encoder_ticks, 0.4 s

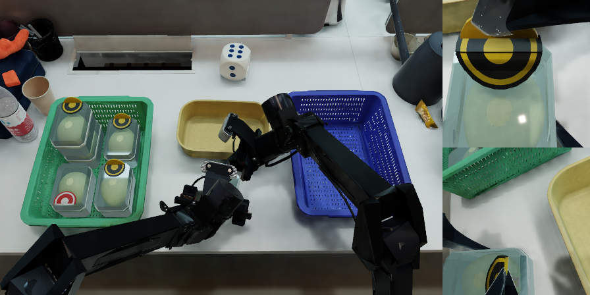R joints 24 123 100 -42 -46 -35, 405 3 108, -5 77 -63, 91 -22 -34, 2. L joints -48 104 62 -11 -23 -26, 344 20 53, 62 -15 -77, -23 -97 0, 78. Camera -1 4 872, 51 1 -86, 2 -100 0
2319,3449,3184,1567,1523,1654,2,1499,3235,2751,1924,1784,1747,78

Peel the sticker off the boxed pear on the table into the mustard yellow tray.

2302,3432,3206,1533,1512,1638,0,1499,3235,2751,1924,1784,1746,63
